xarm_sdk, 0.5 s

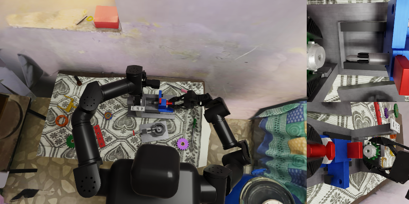R 449 -82 85, -2 86 -50, 100 2 -1, 22. L 445 116 78, -37 -2 -93, -93 -2 37, 61. Camera 68 15 1243, 32 1 -95, 6 -100 1
right.set_servo_cartesian([449.2, -82.4, 84.9, -179.2, -59.7, 90.2])
right.set_gripper_position(197)
left.set_servo_cartesian([444.6, 115.8, 78.4, 158.3, -0.4, -88.5])
left.set_gripper_position(548)

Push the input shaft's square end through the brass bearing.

right.set_servo_cartesian([449.4, -82.4, 84.8, -179.3, -59.6, 90.2])
right.set_gripper_position(0)
left.set_servo_cartesian([445.2, 130.8, 78.5, 158.4, -0.3, -88.6])
left.set_gripper_position(179)
